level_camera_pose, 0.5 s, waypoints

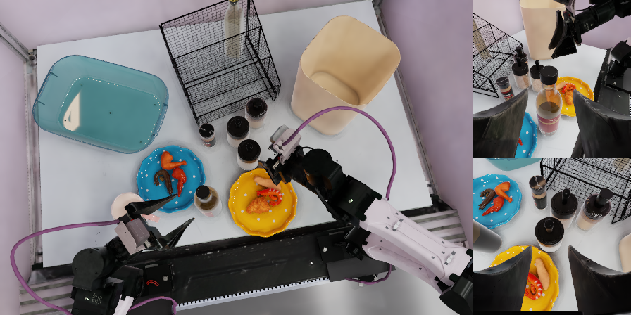R 72 863 239, -70 41 59, 64 0 77, 49. L -126 787 96, 80 -8 60, 60 0 -80, 60. Camera 1046, -1 97 26, 100 1 0
R518716310430541559564500577049 L468697274580492560560500420060

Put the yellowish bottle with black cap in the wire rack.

R519718308430543558564500577048 L469697275579492561561500421060
